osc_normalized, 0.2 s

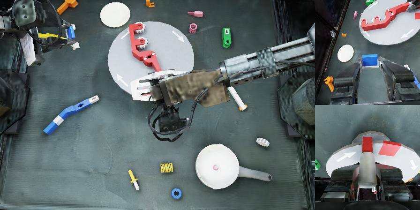R 31 -23 126, 47 8 -88, -16 99 0, 12. L 117 203 199, 35 -72 -60, -94 -23 -26, 29. Camera -263 -23 776, 33 1 -95, 2 -100 0

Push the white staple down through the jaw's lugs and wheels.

[0.000, 0.000, 0.000, 0.000, 0.000, 0.000, 1.00, 0.070, -0.285, 0.075, -0.287, 0.004, -0.054, 0.99]
